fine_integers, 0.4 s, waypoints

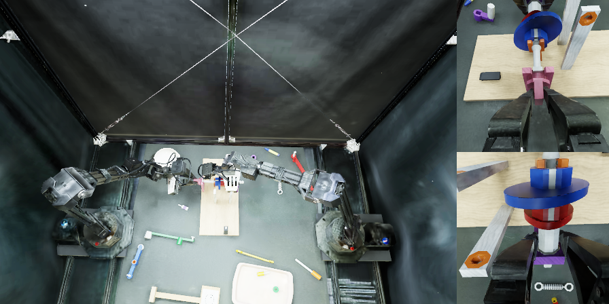R 201 -26 96, -1 1 -100, 100 0 -1, 22. L 200 126 96, 0 -83 -56, -100 0 1, 9. Camera -218 11 1249, 43 -1 -90, 2 -100 2
20112,-2635,9582,-22143,-22137,-50,2183,20016,12628,9590,16339,-16246,8655,943

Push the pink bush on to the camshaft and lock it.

20112,-2635,11582,-22024,-22323,40,3680,19819,12425,9590,16335,-16164,8590,0
